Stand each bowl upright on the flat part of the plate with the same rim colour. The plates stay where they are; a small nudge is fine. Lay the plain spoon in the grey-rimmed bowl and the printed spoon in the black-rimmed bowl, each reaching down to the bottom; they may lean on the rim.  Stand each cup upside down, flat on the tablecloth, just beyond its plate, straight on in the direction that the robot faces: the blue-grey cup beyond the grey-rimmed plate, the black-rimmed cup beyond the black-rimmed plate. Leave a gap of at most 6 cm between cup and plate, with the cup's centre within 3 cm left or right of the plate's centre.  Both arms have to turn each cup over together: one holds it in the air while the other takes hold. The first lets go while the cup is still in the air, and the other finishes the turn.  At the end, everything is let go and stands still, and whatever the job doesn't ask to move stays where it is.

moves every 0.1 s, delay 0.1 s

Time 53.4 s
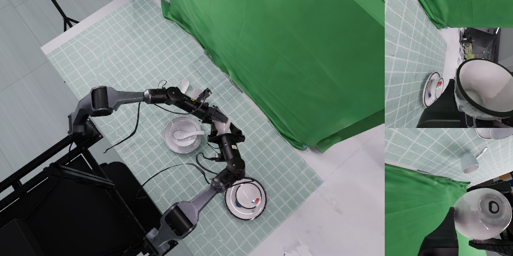C575 R529773330483553583403477495069 L531773331588530462527405488075

R501504501 L498495494504503498490
R501504501 L498495494503503498490
R501504501 L498495494503503498490
R501503500 L498495494503503498490
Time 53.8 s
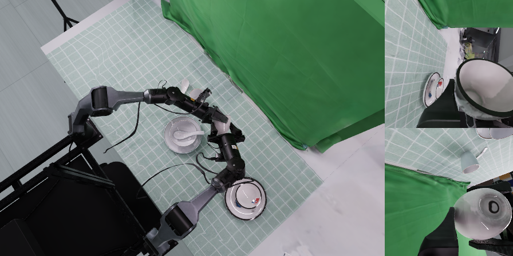C575 R529773330483553583403477495069 L530773331588530462527405488075

R501503500 L498495494503503498490
R501503500 L498495494503503498490
R501503500 L499495494503503498490
R501503500 L499495494503503498490
R501502500 L499495494502503498490
R501502500 L499494494502503498490
R501502499 L499494493502503498490
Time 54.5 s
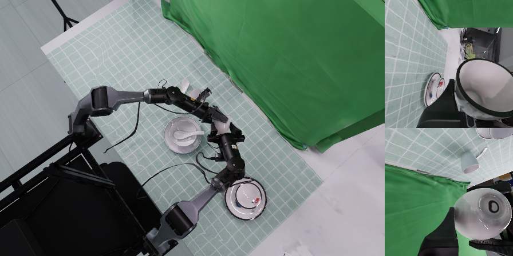C575 R529773330483553583403477495069 L530773332587530462528405487075

R501502499 L499494493502503498490
R501502499 L499494493502503498490
R501502499 L499494493502503498490
R501502499 L499494493502503498490
R501501499 L499494493501503498490
R502501499 L499494493501502498490
L499494494501502498490
L499494494501502498490
L499494494501502498524
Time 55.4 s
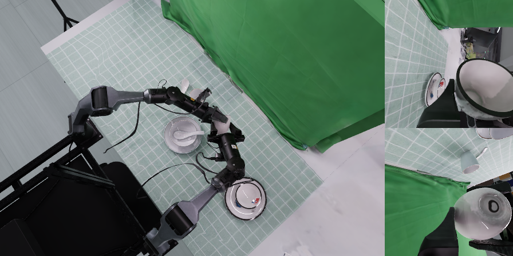C575 R529773330483553583403477495069 L530773332587531462528405486075

L499494494501502498524
L499494494500502498519
R500497499501499497490 L501500499497499501500
R499497500501498496490 L501500500496498501500
